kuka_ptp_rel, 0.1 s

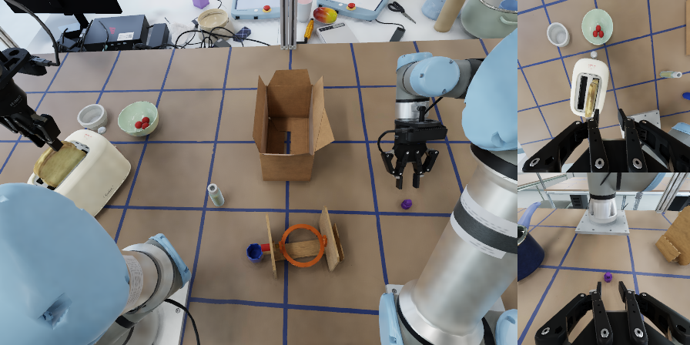R joints 84 -65 105 -87 -98 -188, 377 -322 53, -70 -6 -71, -9 100 0, 39. L joints -48 -73 -112 -87 93 55, 344 525 289, -7 2 -100, -22 -98 0, 41. Camera 1 -2 775, 49 10 -87, 6 -100 -8

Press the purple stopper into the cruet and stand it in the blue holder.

R: GRIP(39.1)
L: PTP_REL {A1 0.32, A2 -0.03, A3 -0.04, A4 0.41, A5 -0.14, A6 1.13}
L: GRIP(40.9)
